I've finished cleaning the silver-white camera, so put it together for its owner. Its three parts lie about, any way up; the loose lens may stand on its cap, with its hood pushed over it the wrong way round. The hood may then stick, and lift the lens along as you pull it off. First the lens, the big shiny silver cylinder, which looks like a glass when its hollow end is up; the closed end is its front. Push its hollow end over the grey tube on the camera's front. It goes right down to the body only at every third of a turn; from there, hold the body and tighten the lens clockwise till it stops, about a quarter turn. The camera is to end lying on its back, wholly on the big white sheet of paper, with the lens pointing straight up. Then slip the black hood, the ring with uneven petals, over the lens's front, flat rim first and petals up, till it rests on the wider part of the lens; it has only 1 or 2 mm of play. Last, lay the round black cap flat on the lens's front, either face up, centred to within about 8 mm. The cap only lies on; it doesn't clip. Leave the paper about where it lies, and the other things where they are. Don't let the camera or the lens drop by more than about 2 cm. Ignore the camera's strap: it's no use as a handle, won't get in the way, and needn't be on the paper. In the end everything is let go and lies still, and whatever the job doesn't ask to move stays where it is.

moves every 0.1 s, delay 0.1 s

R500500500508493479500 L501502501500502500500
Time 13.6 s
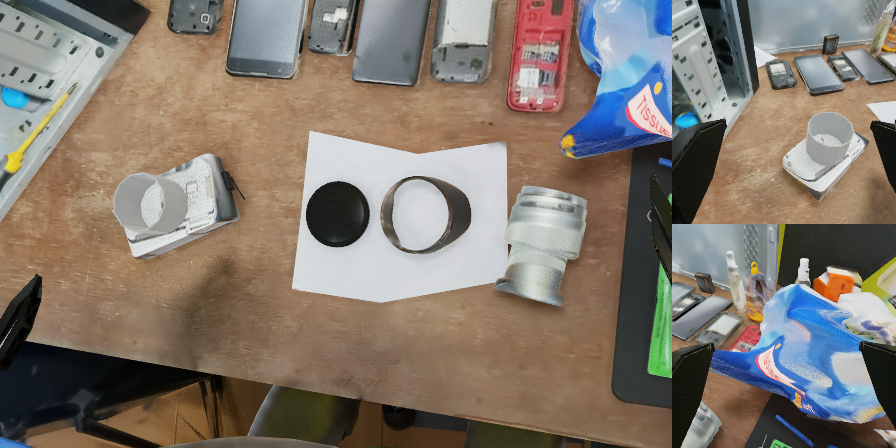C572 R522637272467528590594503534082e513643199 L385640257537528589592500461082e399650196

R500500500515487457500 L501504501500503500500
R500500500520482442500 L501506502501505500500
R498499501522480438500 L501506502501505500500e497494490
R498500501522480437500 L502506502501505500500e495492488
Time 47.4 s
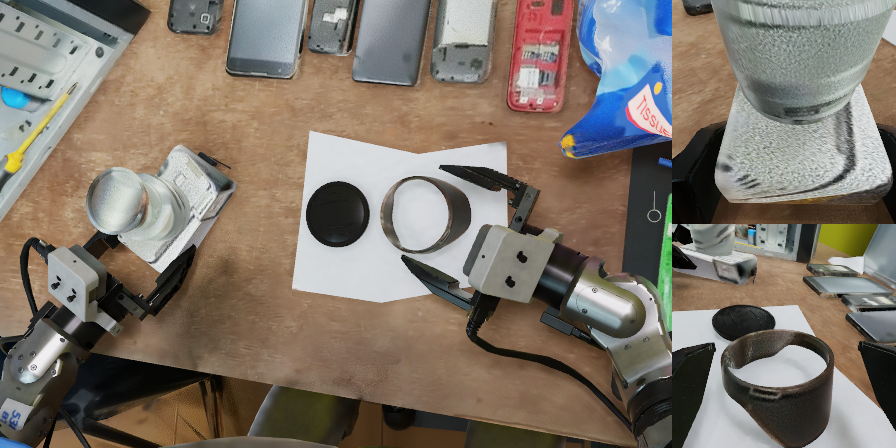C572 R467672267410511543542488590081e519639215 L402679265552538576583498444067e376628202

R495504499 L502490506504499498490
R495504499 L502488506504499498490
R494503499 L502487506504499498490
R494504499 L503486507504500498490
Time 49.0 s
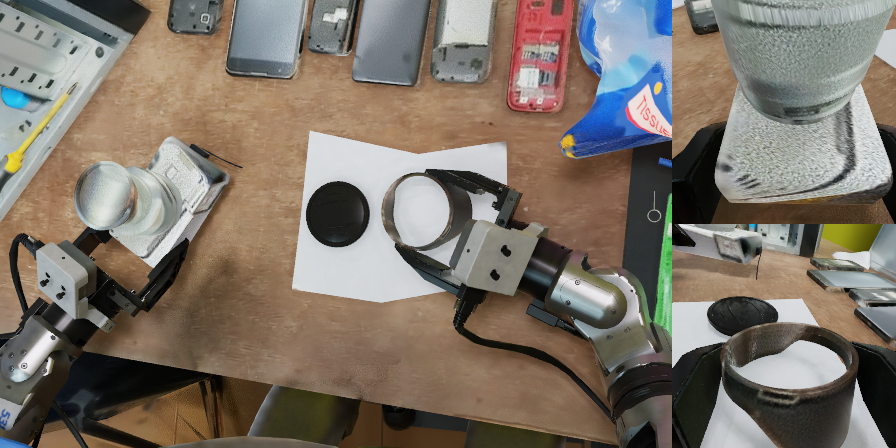C572 R464675268410511543541487590068e515642217 L402675267553535577583499444067e375626202

R497501499500499500486
R498501499
hold
hold
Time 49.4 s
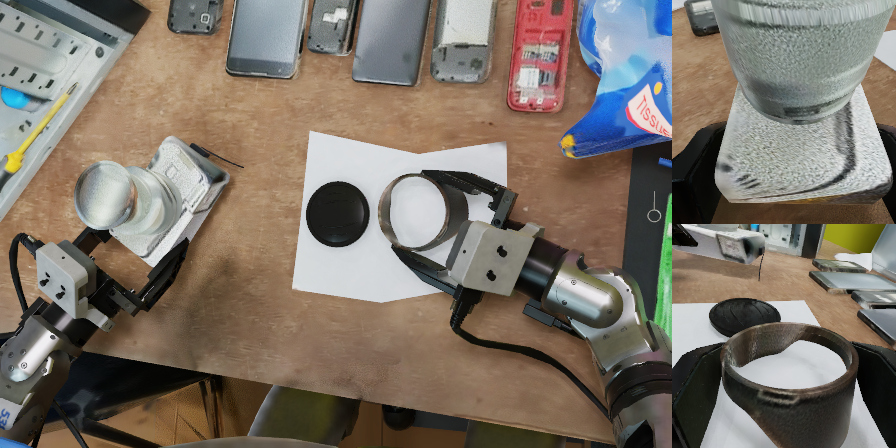C572 R464675268410511542541487590068e516642217 L402675267553535577583499444067e375625202

hold
R499488500
R499476500
R484461501504496499490
R470455502508493499490
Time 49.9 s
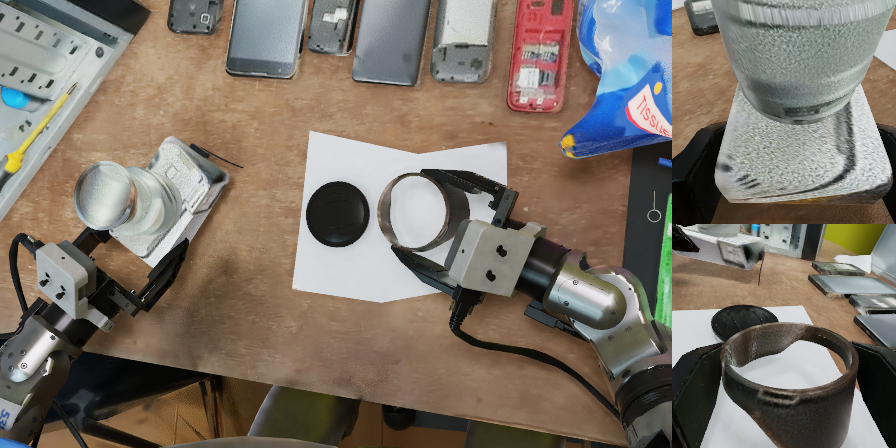C572 R464671268410512541540486591068e518639217 L402675267553535577583499444067e375625202

R459452503512490498490
R456452503514489498490
R455453503515489497490
R456455503514489497490e490502525
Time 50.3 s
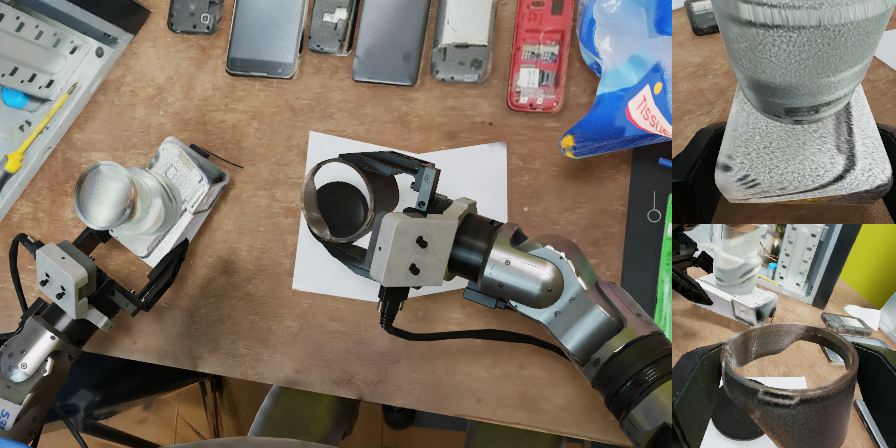C572 R448653269405509530526470592068e521636222 L402675267553535577583499444067e375625202

R471471501531491491490e490505516
R489485501549493486490
R500494502563494483490
R500494501567493483490
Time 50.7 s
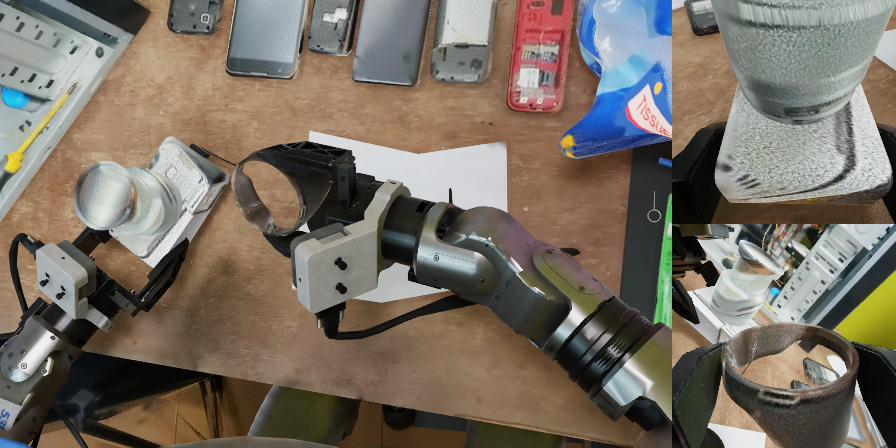C572 R441647269404510525510428569068e519637227 L402675267553535577583499444067e375625202

R499495500567493483490
R499496500566493483490
R500496501566493483490
R500495501567492483490e497504498
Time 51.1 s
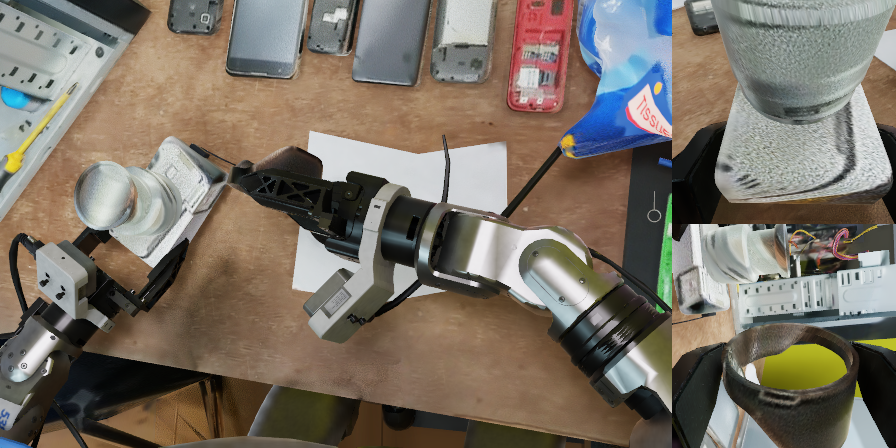C572 R441647269404510526491401506068e518637228 L402675267553535577583499444067e375625202

R499493500567492483490e498504497
R501495502567494482490
R501495502568494482490
R501495501568494483490
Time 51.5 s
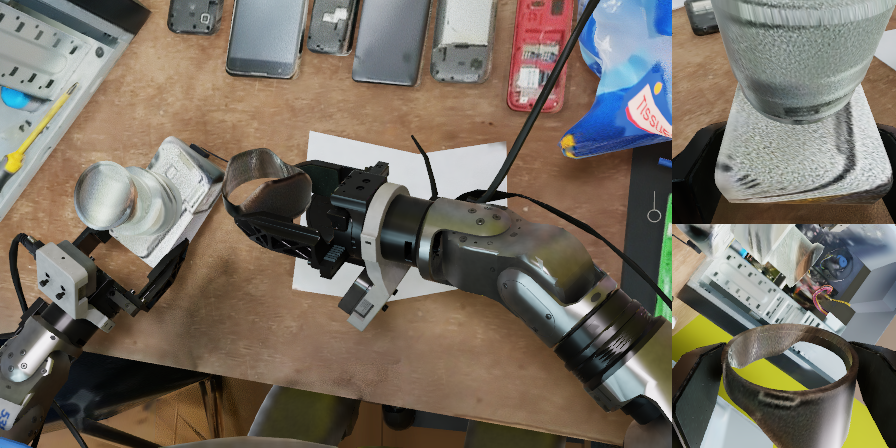C572 R441647270404511526473438427068e518634231 L402675267553535577583499444067e375625202

R484490497549493489490
R474489493527495498490
R468497488510497501490
R468495494510498499490
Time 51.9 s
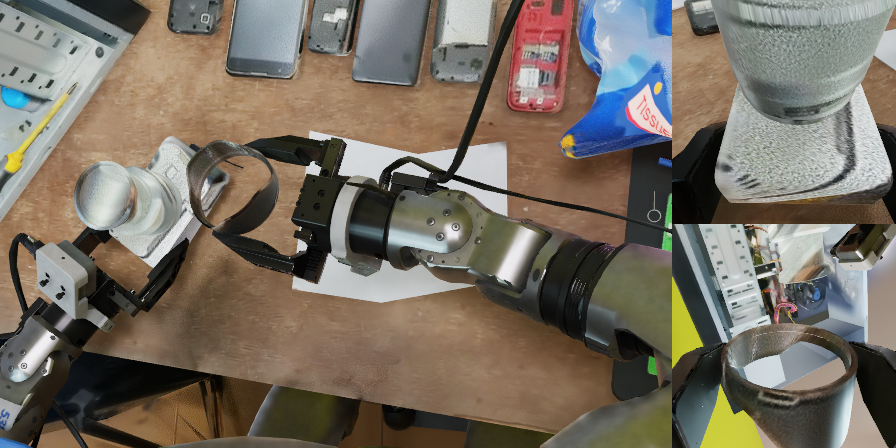C572 R434643269403509522476480405068e517622244 L402675267553535577583499444067e375625202

R467493496511498499490
R469492498511497499490
R468494502509499500490
R467495505508500500490
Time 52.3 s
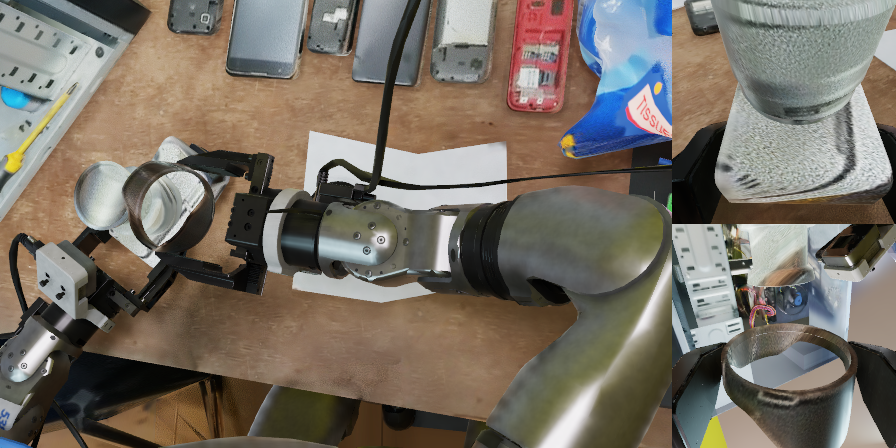C572 R421642267402508518481494402068e505617255 L402675267553535577583499444067e375625202

R467494507508500500490e466495513
R479493509506501500490e476490511
R484496510503501501490
R485498510
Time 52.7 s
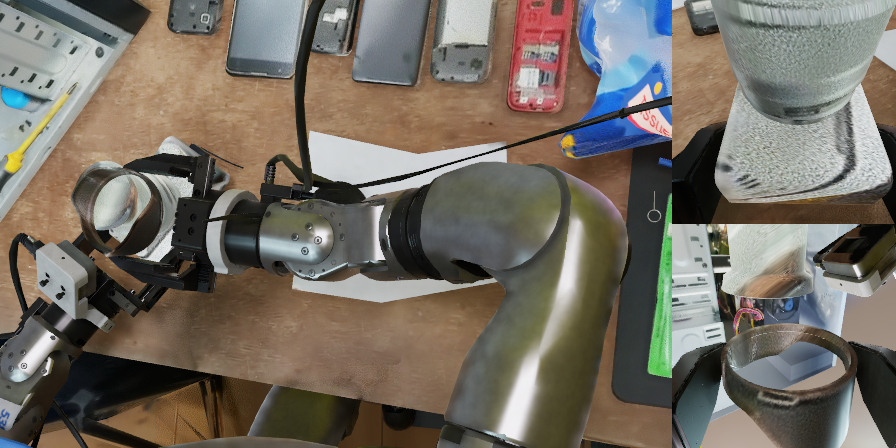C572 R412642267402509517483500402068e495617259 L402675267553535577583499444067e375625202

R483496509
R485494509e481493504
R487493508e481491504
R490495508
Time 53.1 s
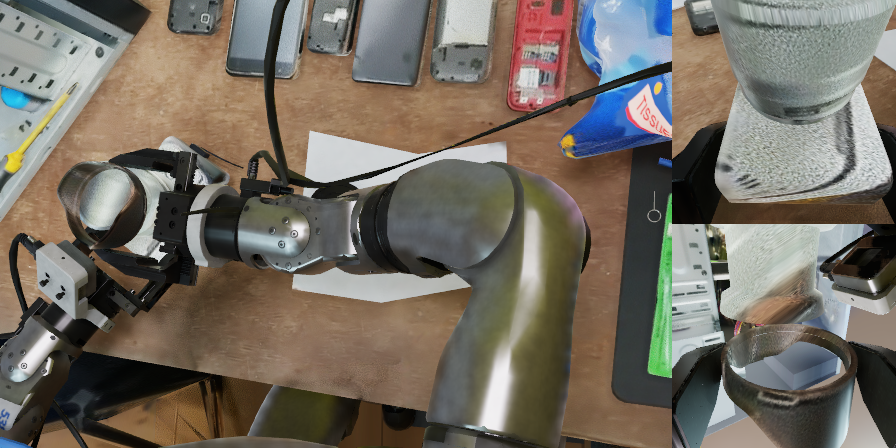C572 R406643267402508516484501401068e490617260 L402675267553535577583499444067e375625202

R492497509500503502490
R491494508
R490494506e487494501
R492493506e487492502
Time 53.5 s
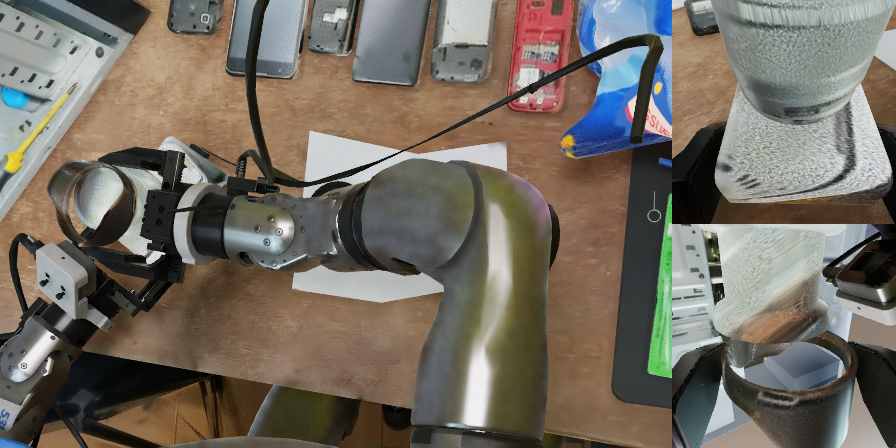C572 R404644268402509517483500402068e486616260 L402675267553535577583499444067e375625202

R495493506
R499494507
R498493505
R498492504
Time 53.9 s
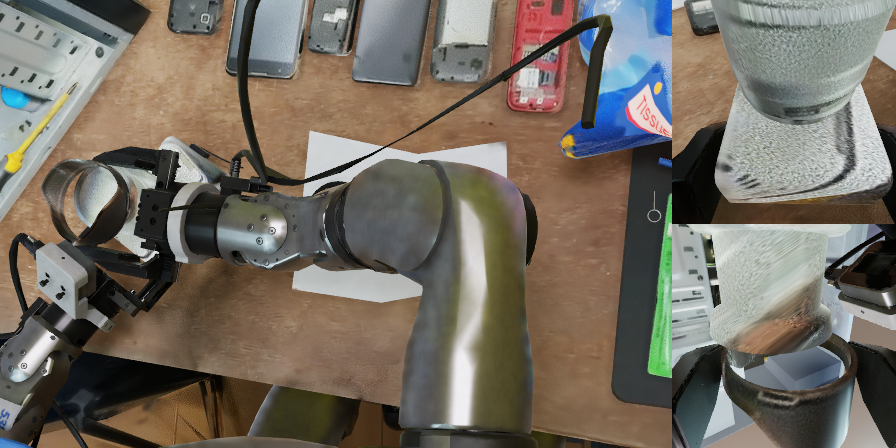C572 R403644269402509517483499402068e483615260 L402675267553535577583499444067e375625202

R498492504
R498494503
R498495503
R499497502
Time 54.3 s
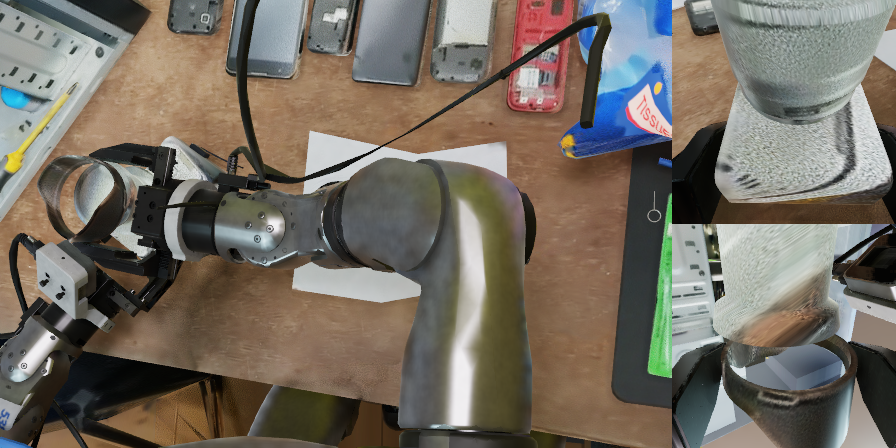C572 R403643270402507518482500402068e483615260 L402675267553535577583499444067e375625202

R499498500
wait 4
R501503500
R501506501
R502507501
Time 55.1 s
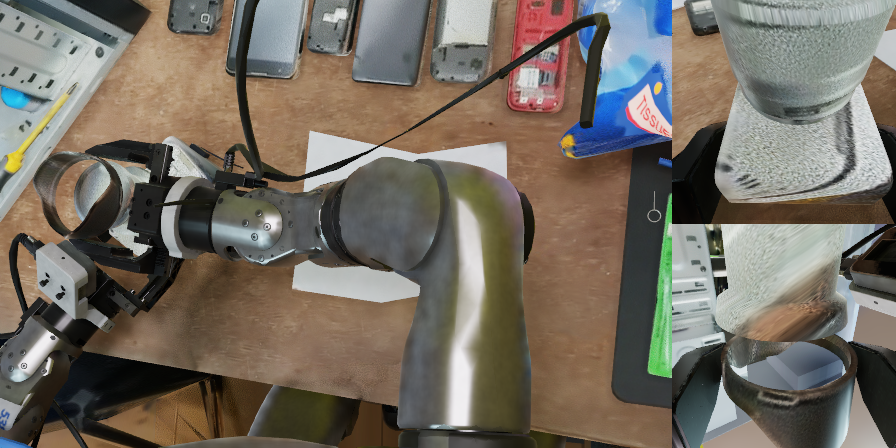C572 R402642270402506519481500402068e483615260 L402675267553535577583499444067e375625202

R502509501
R503510501
R502510500e494501499
R502507499e494498500
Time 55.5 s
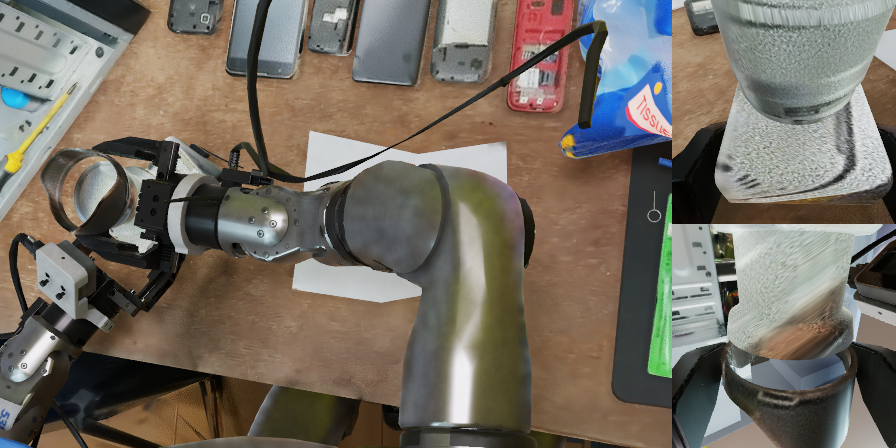C572 R403644271402506519481500402068e483616260 L402675267553535577583499444067e375625202

R502505501
R503504503
R502503502
R501503501
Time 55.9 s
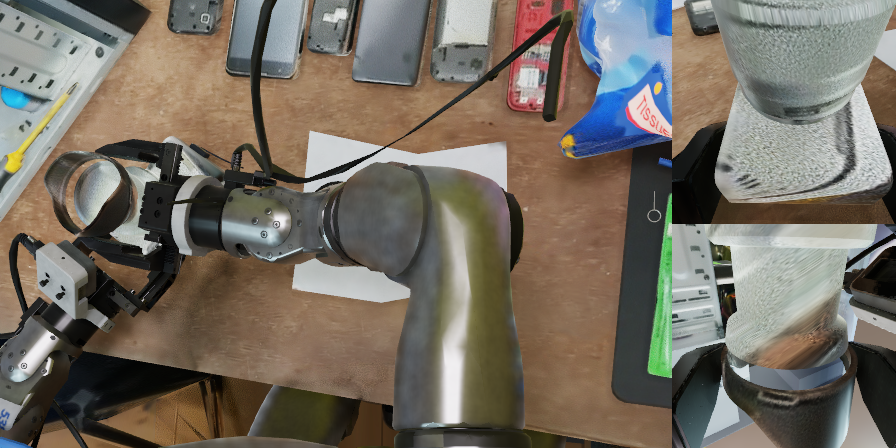C572 R403645270402506518481500402068e481616260 L402675267553535577583499444067e375625202

R501502500
hold
hold
hold
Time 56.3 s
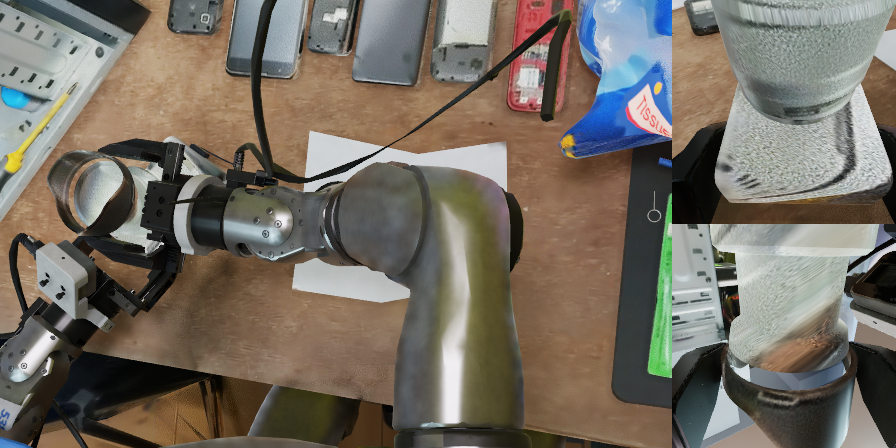C572 R403646271402507519481500402068e481617260 L402675267553535577583499444067e375625202

hold
R500505500
R500509500
R500515500
R500517500
R500514500
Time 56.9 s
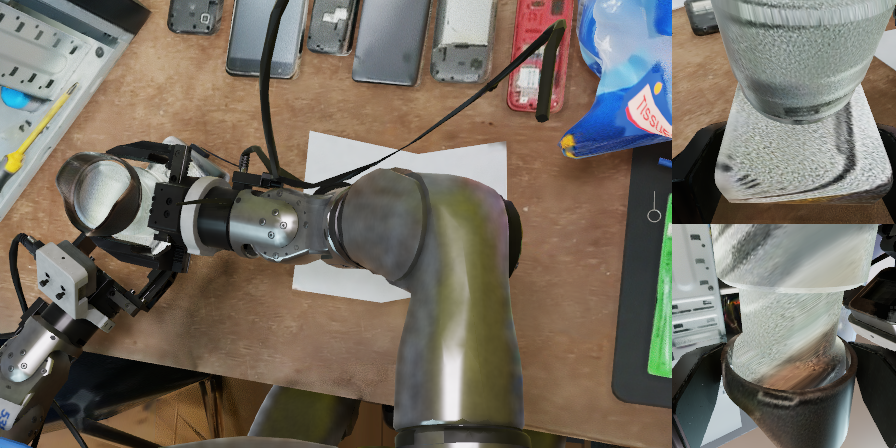C572 R403650271402507519481499402068e481619259 L402675267553535577583499444067e375625202

R500511500
R500510499
R500511498
R500510498
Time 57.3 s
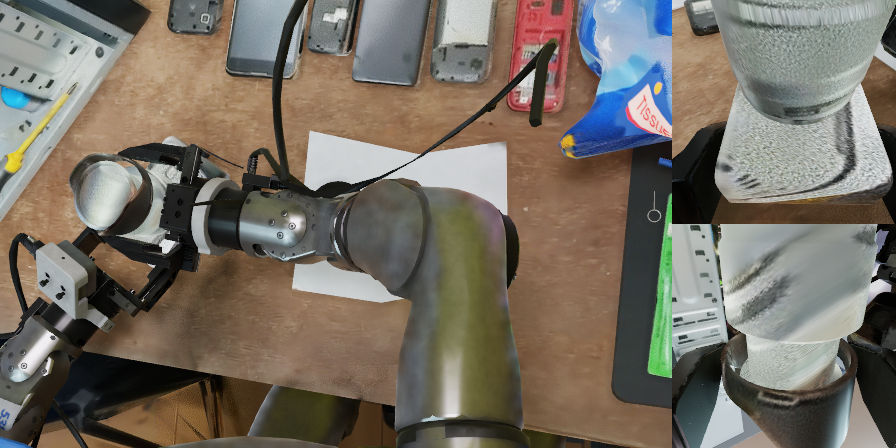C572 R403653271402507519480500402068e480623257 L402675267553535577583499444067e375625202

R500508498e494503498
R500508498e494503498
R501508501
R501505501
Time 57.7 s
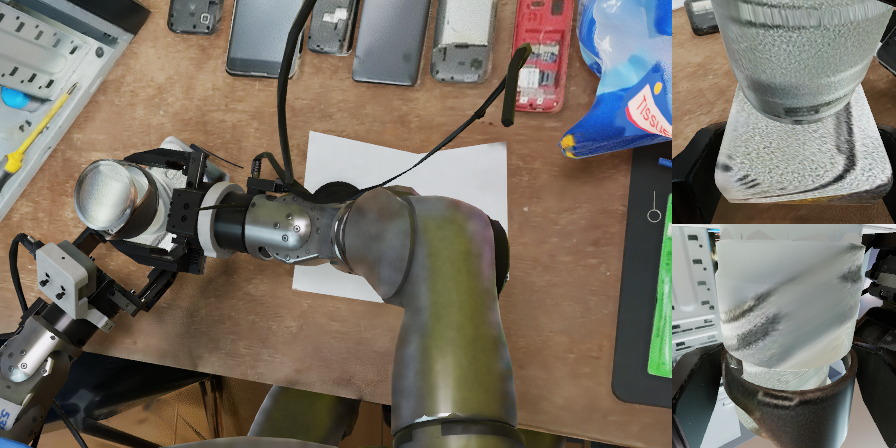C572 R403656270402506518482500402068e479624256 L402675267553535577583499444067e375625202

R501504500
R500503499
R500503499
R500502499
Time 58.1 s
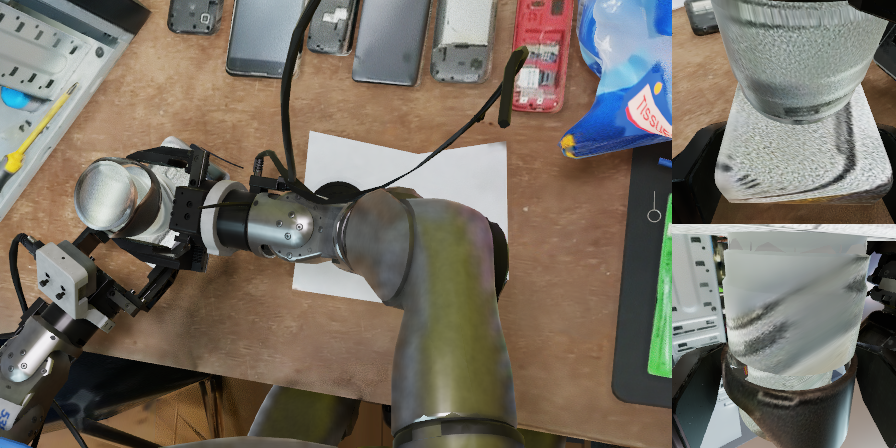C572 R403656271402506519481500402068e478625256 L402675267553535577583499444067e375625202

hold
hold
R500501499500500500515
R500501499500500500515
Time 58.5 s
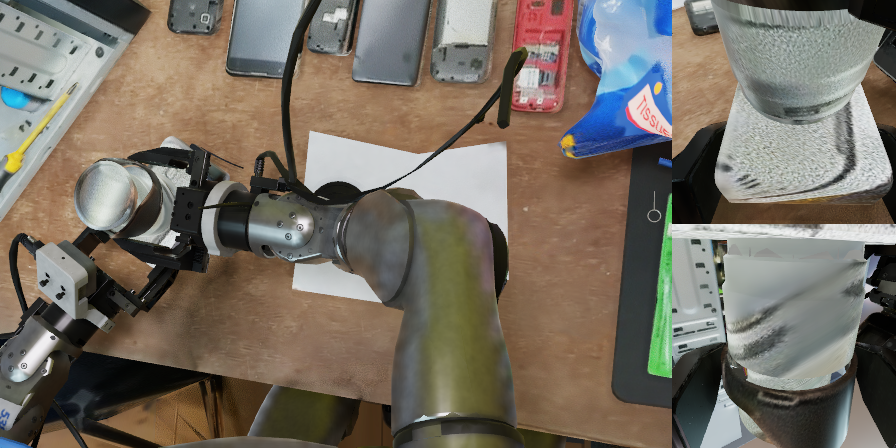C572 R403657271402507519481500402071e478625256 L402675267553535577583499444067e375625202

R500500500500500500510
R500500500
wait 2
R508499498
R516498497
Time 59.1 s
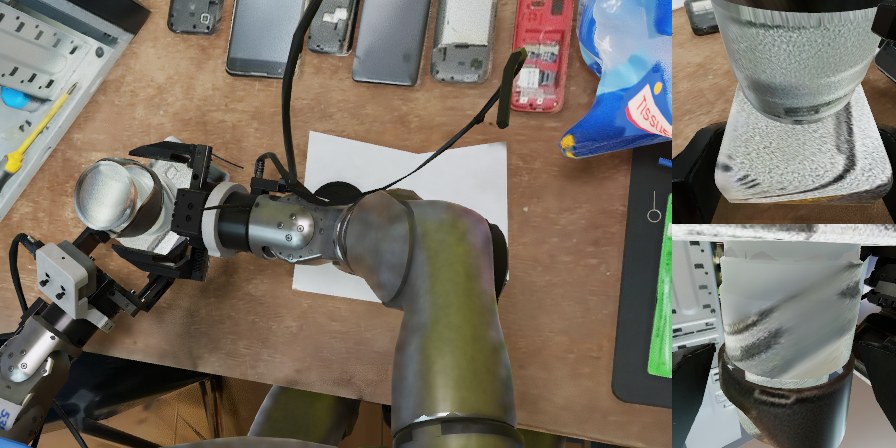C572 R403657271402507519481500402081e479625256 L402675267553535577583499444067e375625202

R523496493
R525493491
R530489489
R533485488
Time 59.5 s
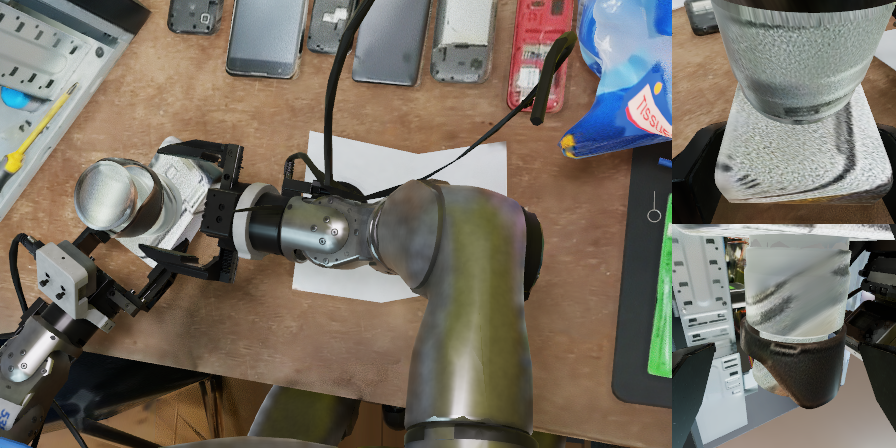C572 R412656270402507520480500402081e484622258 L402675267553535577583499444067e375625202

R527487489
R513493490476499505500
R504497493454500510500
R501498501438505513500
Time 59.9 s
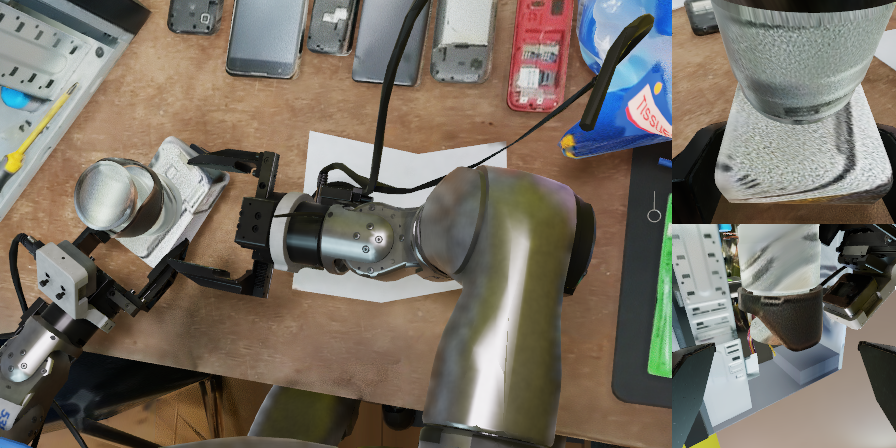C572 R420652267402507517482486403081e492618259 L402675267553536577583499444067e375625202

R500498502434505513500
R498497500433504514500
R497495498432504515500e518507492
R496494497432504516500e516508492
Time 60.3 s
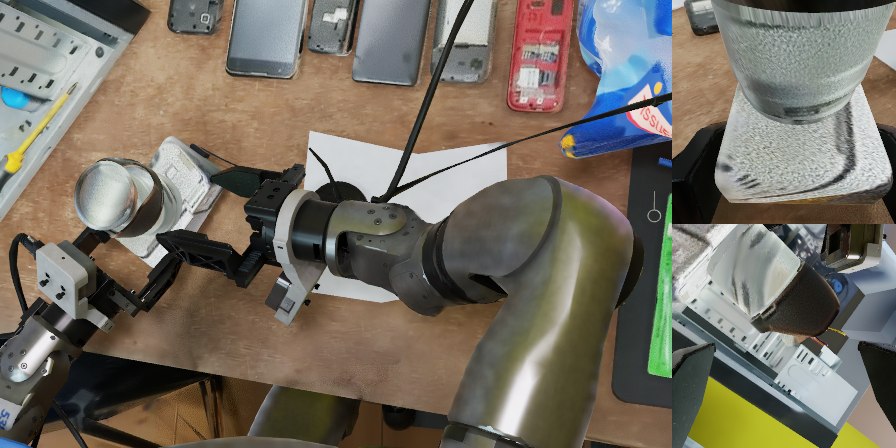C572 R421654268402509520482414452081e498620257 L402675267553536577583499444067e375625202

R496492497433503517500
R496491497434503517500
R498492500434504516500
R498492500433504516500
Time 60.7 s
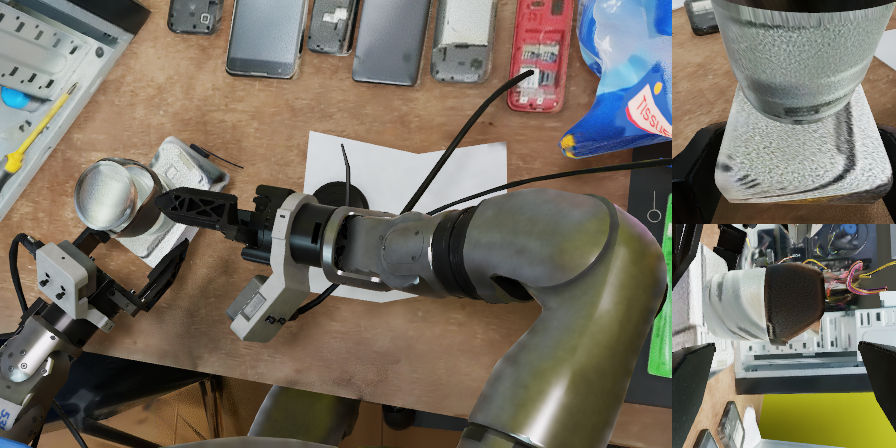C572 R420654267402509518497405531081e502623254 L402675267553536577583499444067e375625202

R499492501433505516500e507517488
R509498501451509511500e515514485
R518502500469512505500
R523507497480511499500
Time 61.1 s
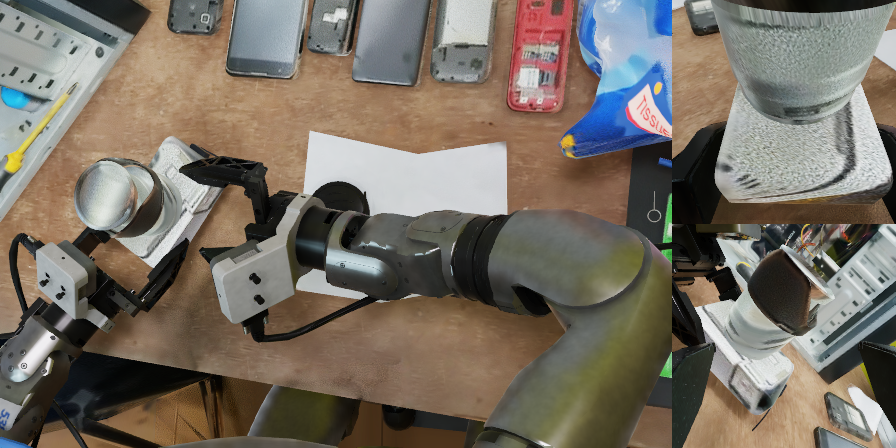C572 R424655267403511523513442580081e506627250 L402675267553536577583499444067e375625202

R523510494481511498500
R524513493480512497500
R524514492480512497500
R524515492480512496500
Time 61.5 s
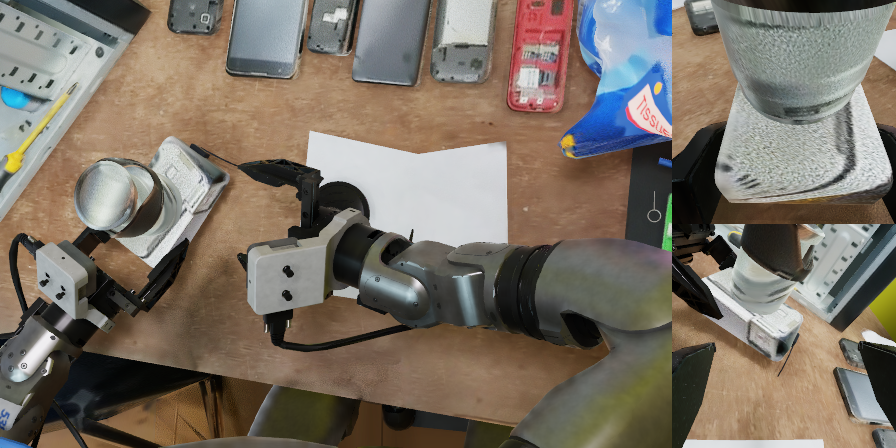C572 R432660266408521533521457588081e512626247 L402675267553536577583499444067e375625202

R524515492481512496500
R525516492481512496500
R525516492481512497500e515498484
R515509493487508498500e510500488
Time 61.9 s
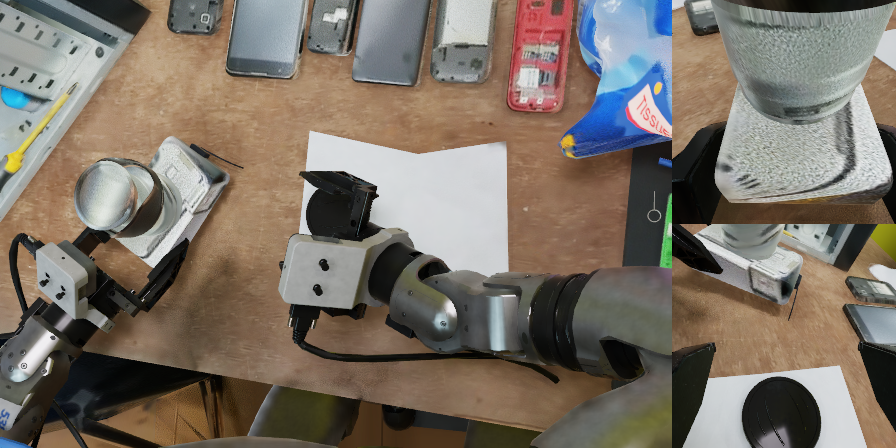C572 R443667265417538541535478591081e518624242 L402675267553536577583499444067e375625202

R512506495489507499500
R512505496489506499500
R515508495488507498500
R508504495492504500500
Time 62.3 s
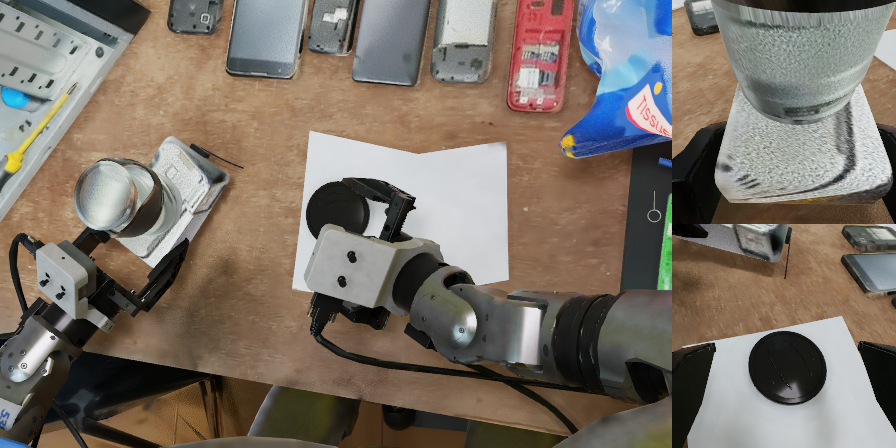C572 R448671264423546543543488590081e521624239 L402675267553536577583499444067e375625202

R506503495493504500500
R506503495493504500500
R507503496493504500500
R506503495494503500500
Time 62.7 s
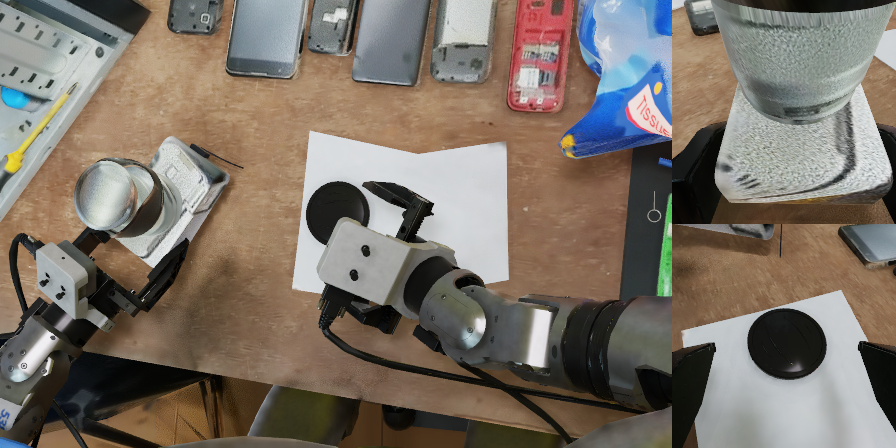C572 R451673264425550543547494588081e522623238 L402675267553536577583499444067e375625202

R506503496494503500500
R506503495494503500500
R506503495494503500500
R503501496496502500500
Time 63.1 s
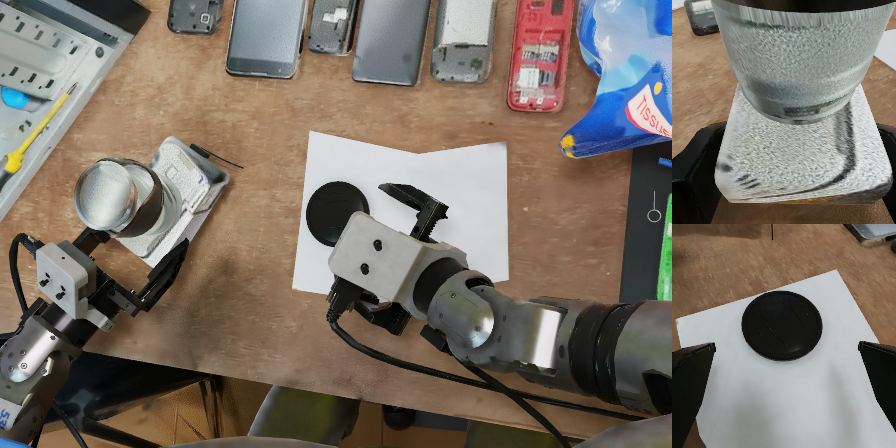C572 R454674263428554544550498586081e523622238 L402675267553536577583499444067e375625202

R501499496
R499498497
R499498497
R499498497
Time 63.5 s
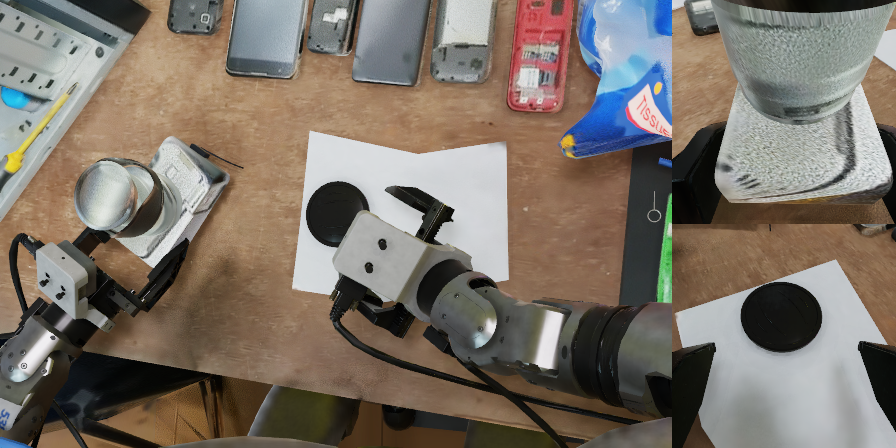C572 R454675263429555543551499586081e523622238 L402675267553536577583499444067e375625202

R499498497
R499498498
R499498499
hold
hold
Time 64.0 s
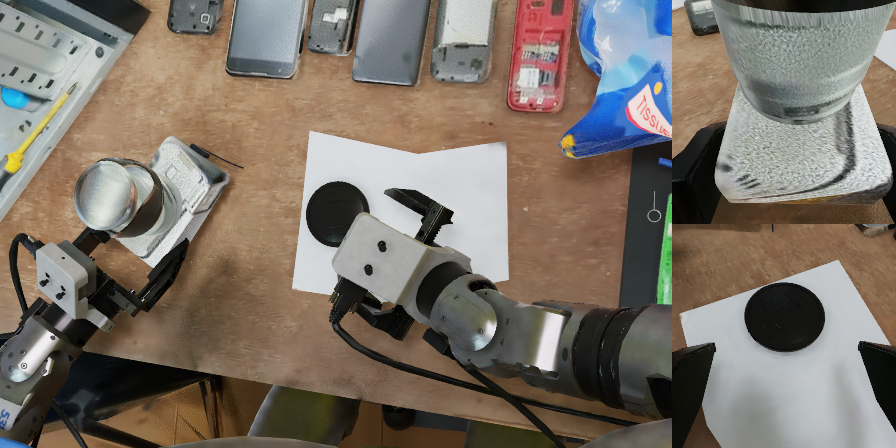C572 R454674262428555543551500586081e523622237 L402675267553536577583499444067e375625202

hold
hold
R491507506502500504500
R481514512504500507500
R478517517505500505500
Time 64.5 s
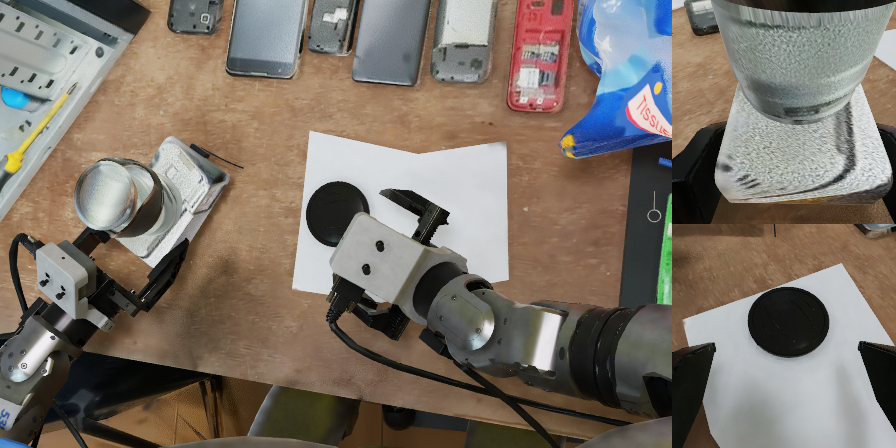C572 R450676263426551543551502586081e521625238 L402675267553536577583499444067e375625202

R481515518504500501500
R488511514
R492508510
R497504507
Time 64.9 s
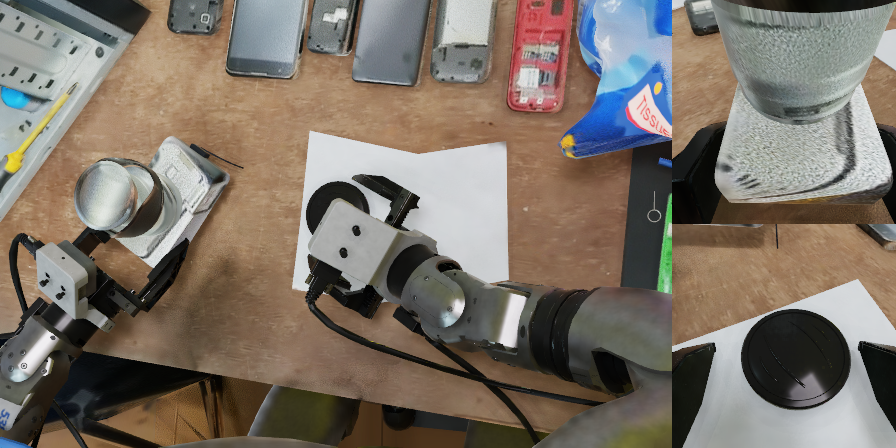C572 R445680267425548544551501586081e516631240 L402675267553536577583499444067e375625202

R498502504
R499500502
R499500502
R499500502
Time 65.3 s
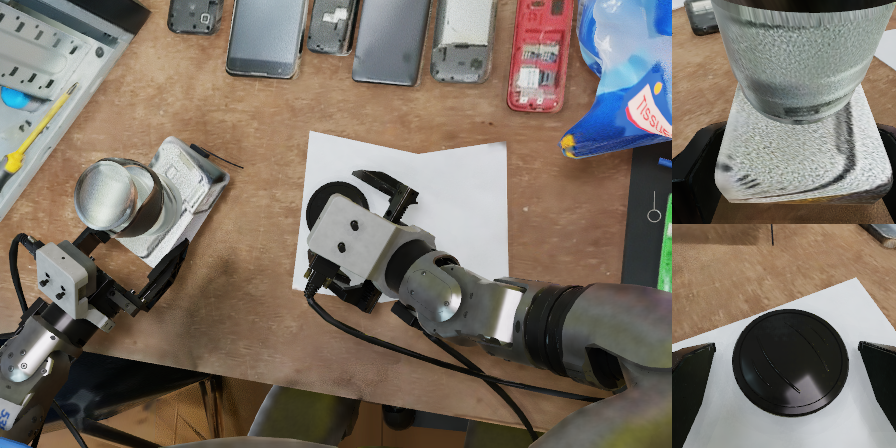C572 R444681268425549544551500586081e515632240 L402675267553536577583499444067e375625202

R499500502
R499500501501500500462
R499500501501500500462
R500500501501500500476
R500500500500500500484
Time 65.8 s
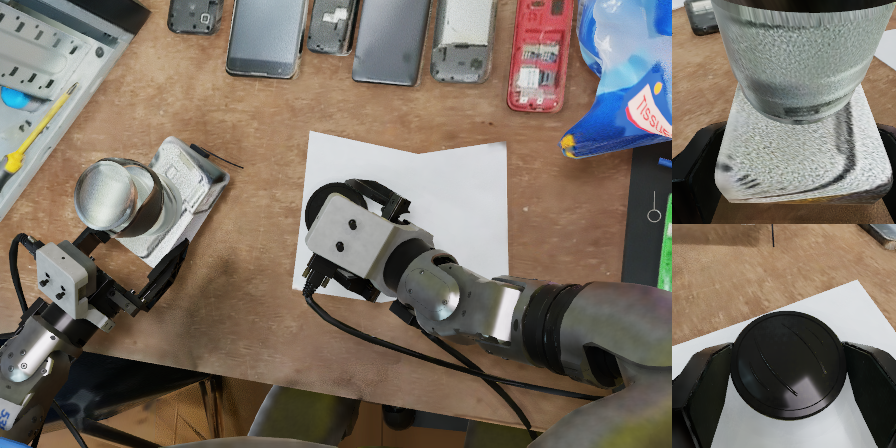C572 R444681268425549545551500586060e515631240 L402675267553536577583499444067e375625202

R500500500500500500484
R500500500500500500484
R502486500
R505471499
R518459498499504501490
R531458497499508501490e531467482
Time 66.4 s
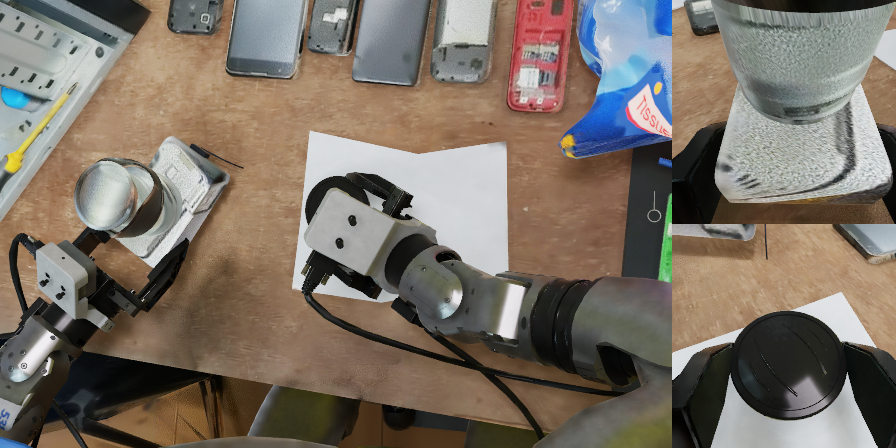C572 R448673269426549546552498585060e519625239 L402675267553536577583499444067e375625202

R540458496499510502490e532463473
R540457497499510503490
R540456498499509503490
R539456497499509504490
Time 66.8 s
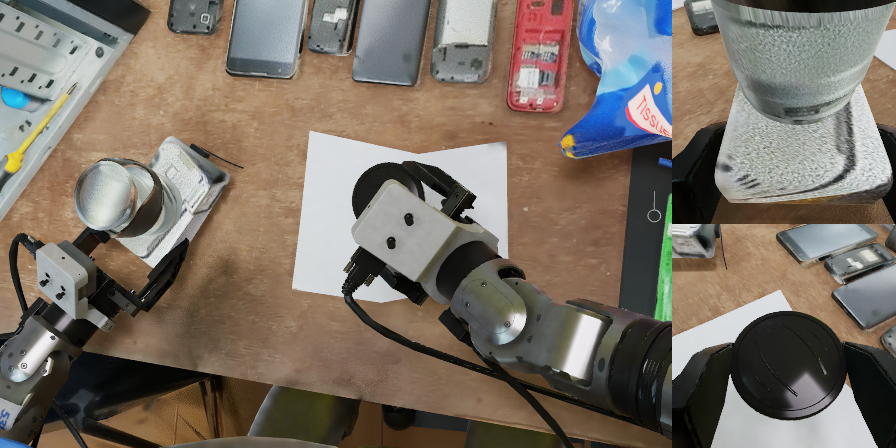C572 R465659270435550557564497577060e529609230 L402675267553536577583499444067e375625202

R540458497499510504490
R540459498499510504490
R523473498499506504490
R507488498498503504490
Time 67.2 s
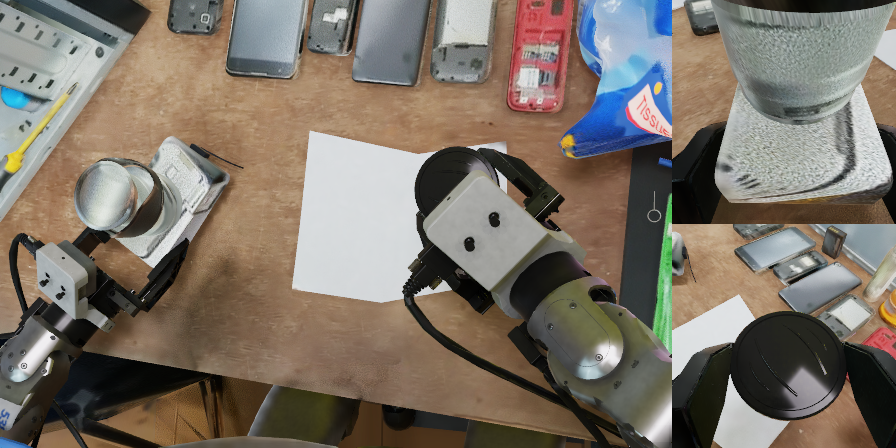C572 R479647270441550564572497570060e531594220 L402675267553536577583499444067e375625202

R498498498498500504490
hold
R502500500
R504502500
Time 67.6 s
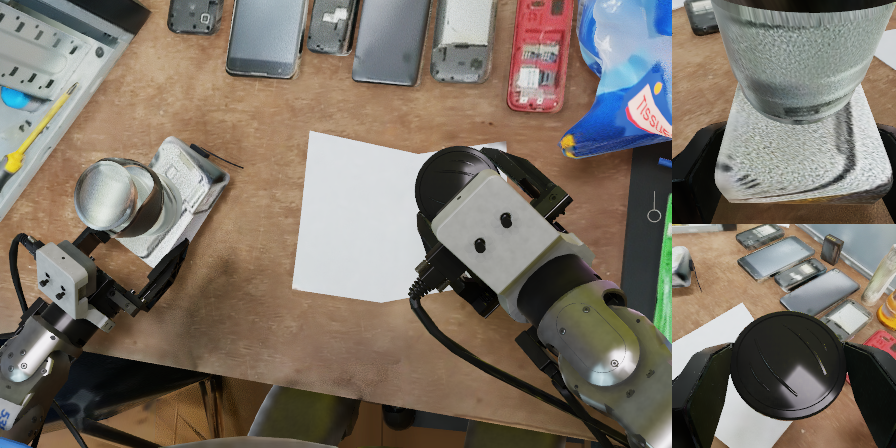C572 R479645270439548563572500570060e530591218 L402675267553536577583499444067e375625202

R503501500
R502501500
hold
hold
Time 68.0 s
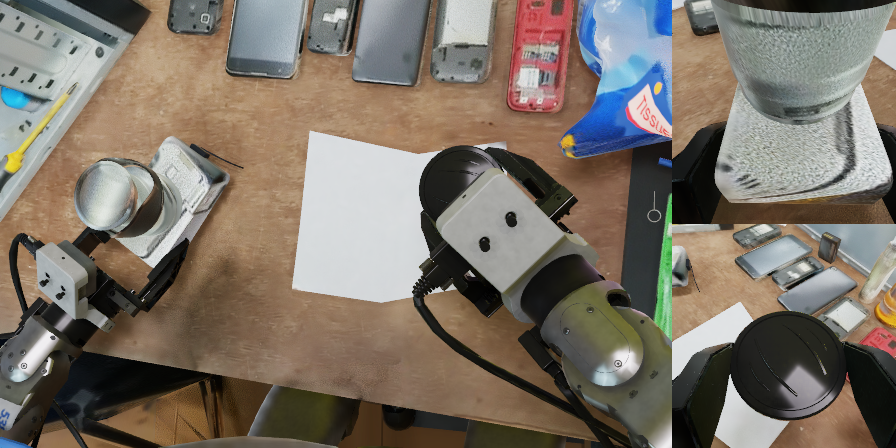C572 R480645270440548563573500569060e530591217 L402675267553535577583499444067e375626202

hold
L506500500500502500490
L512500500500505500490
L518500500500507499490
L519501498499507499490
L519502498499507500490
L519501498499507500490
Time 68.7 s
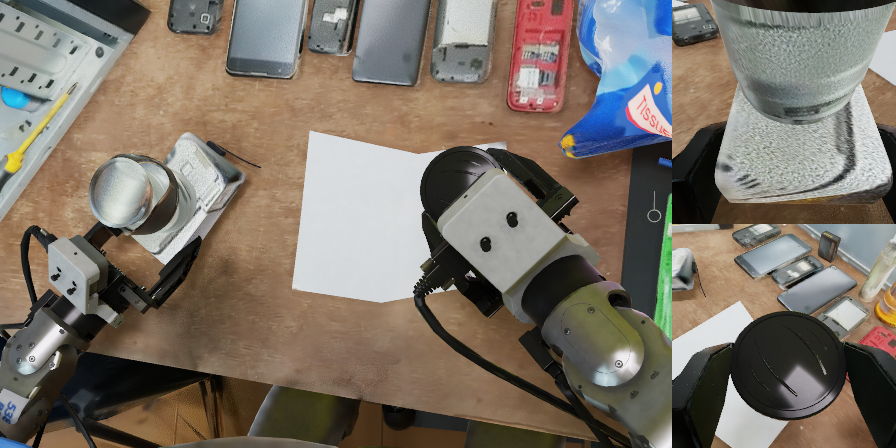C572 R480645270440548563573500569060e530591217 L407674267558535574579499439067e375626203

L519501498500507500490
L520501498499507499490
L520501498499507499490
L520501498499507499490
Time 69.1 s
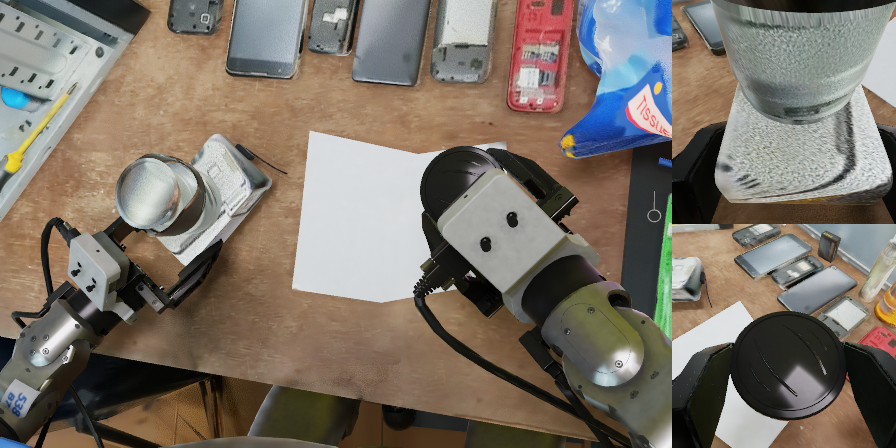C572 R480645270440548563573500569060e530591217 L413674267563535569574499433067e375627205

L520501497499507500490
L520501497499508500490
L520500497499508500490
L520500498500507499490
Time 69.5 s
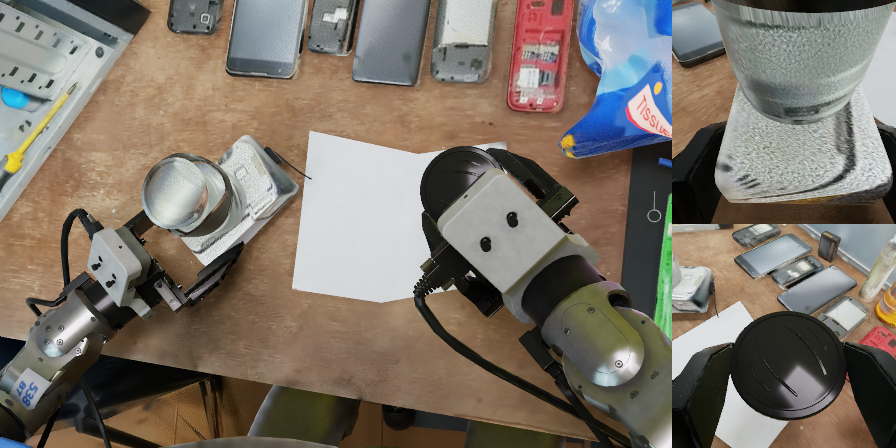C572 R480645270440548563573500569060e530591217 L419674267569536563567500426067e376629206

L521500497500507499490e504509501
L521500497499507499490
L520500498499508500490
L519498500500507499490
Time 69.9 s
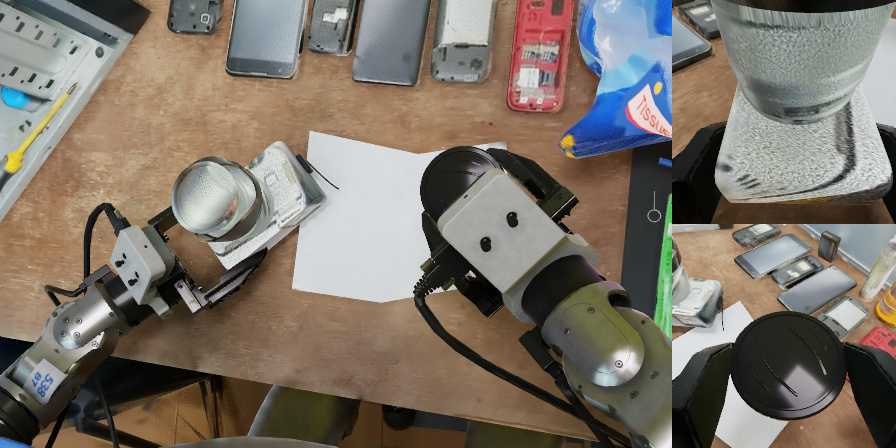C572 R480645270440548563573500569060e530591217 L425675267574536557561499421067e376631208

L520499499500507499490
L521500497499507499490
L521500497499508499490
L521499497500508499490
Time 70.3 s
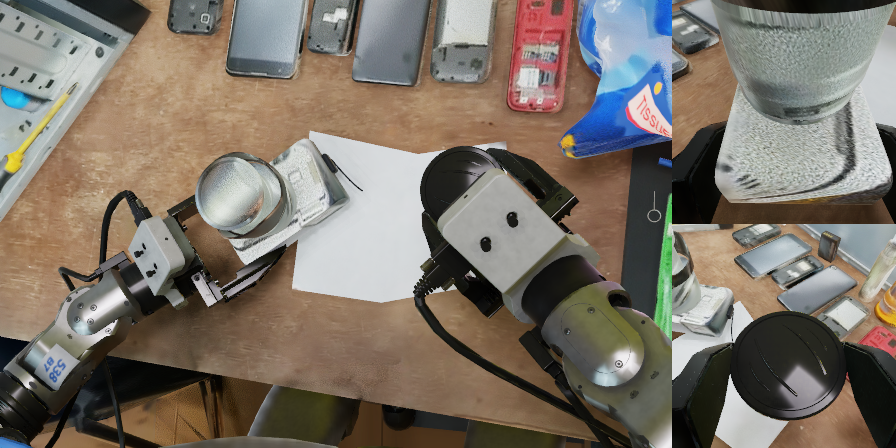C572 R480645270440548563573500569060e530591217 L431675267578536551555499416067e378634210

L521500497500508499490
L521500497499508499490
L522499497499508499490
L521499497499507499490
